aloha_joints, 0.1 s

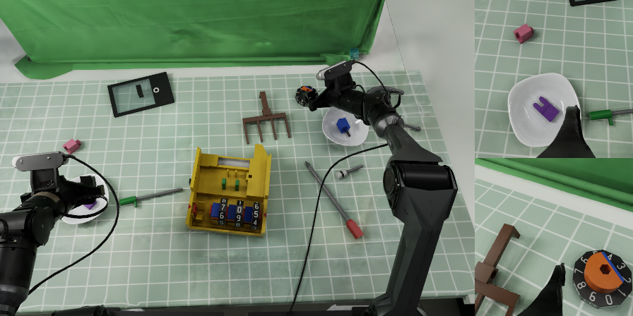R joints -4 132 -96 75 30 -90, 596 -221 75, 69 44 -58, 51 -86 -5, 82. L joints 7 54 -41 -1 41 1, 264 326 196, 64 8 -76, 12 -99 0, 52. Camera -1 -1 860, 44 0 -90, 0 -100 0
[0.128, 0.950, -0.718, -0.016, 0.717, 0.023, 0.52, -0.077, 2.312, -1.668, 1.314, 0.527, -1.567, 0.82]

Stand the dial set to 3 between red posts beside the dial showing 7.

[0.128, 0.950, -0.718, -0.016, 0.717, 0.023, 0.53, 0.018, 2.259, -1.624, 1.061, 0.295, -1.132, 0.82]
